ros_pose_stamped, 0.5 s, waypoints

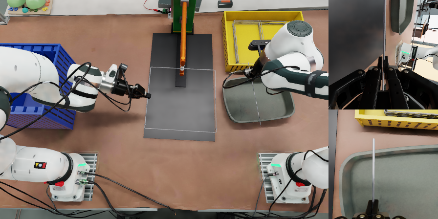R 392 -351 208, 6 0 -100, 2 -100 0, 4. L 327 138 172, -12 -88 -47, -3 -47 88, 6. Camera -48 32 1041, 33 3 -94, 0 -100 -3
right_pose: {position: {x: 0.3917, y: -0.3508, z: 0.2083}, orientation: {x: -0.999, y: -0.008, z: -0.032, w: 0.001}}
right_gripper: {position: 0.0038}
left_pose: {position: {x: 0.3268, y: 0.1381, z: 0.1716}, orientation: {x: 0.856, y: -0.042, z: -0.045, w: 0.514}}
left_gripper: {position: 0.0062}

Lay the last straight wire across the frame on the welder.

right_pose: {position: {x: 0.3561, y: -0.1269, z: 0.2371}, orientation: {x: -0.999, y: 0.026, z: -0.027, w: -0.001}}
right_gripper: {position: 0.0001}
left_pose: {position: {x: 0.3275, y: 0.1386, z: 0.1716}, orientation: {x: 0.856, y: -0.042, z: -0.045, w: 0.514}}
left_gripper: {position: 0.0000}
